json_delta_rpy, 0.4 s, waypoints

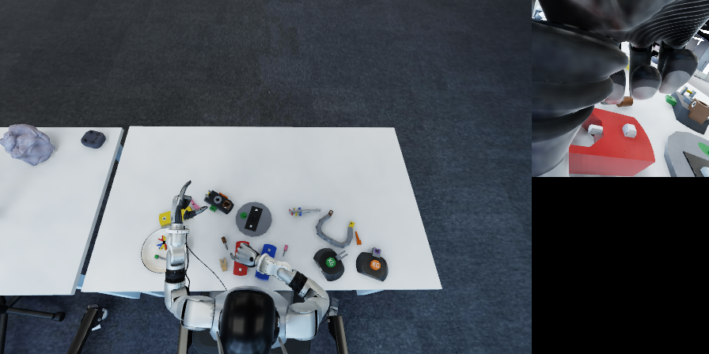R 219 56 29, -1 18 -98, 15 97 17, 76, tips -32 49 135, -30 144 128, -32 75 77, -47 78 73, -57 81 60. L 351 219 278, 59 -81 3, 68 51 52, 85, tips 4 49 135, 0 152 125, 14 81 76, 29 84 75, 42 84 66. Camera -6 -28 1121, 48 2 -88, 8 -100 2

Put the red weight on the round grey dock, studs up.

{"right": {"position": {"x": -4.7, "y": 5.2, "z": -10.1}, "rotation": {"roll": -0.2, "pitch": -0.4, "yaw": 0.0}, "grip": 0.26, "thumb": {"thumb_x": -4.3, "thumb_y": 11.7, "thumb_z": -1.5}, "index": {"index_x": -5.5, "index_y": -14.8, "index_z": 2.6}}, "left": {"position": {"x": 0.0, "y": 0.0, "z": -0.1}}}
